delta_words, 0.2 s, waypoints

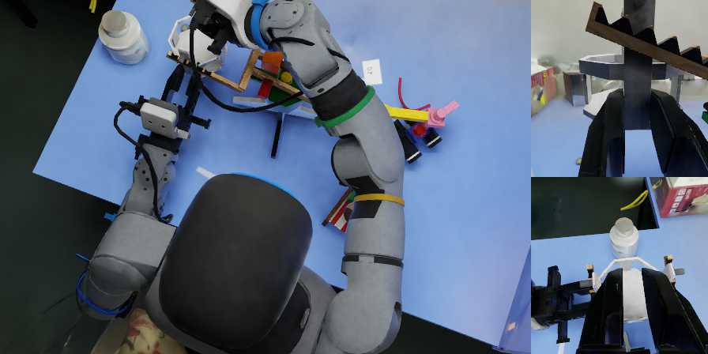R -83 731 377, -72 59 36, 45 0 89, 14. L -113 843 356, 33 -25 91, 94 0 -34, 16. Camera 1008, 0 98 22, 100 0 0

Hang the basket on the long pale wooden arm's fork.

R right 0 tipaway 0 close 1 L right 8 down 3 near 2 tipaway 0 close 16
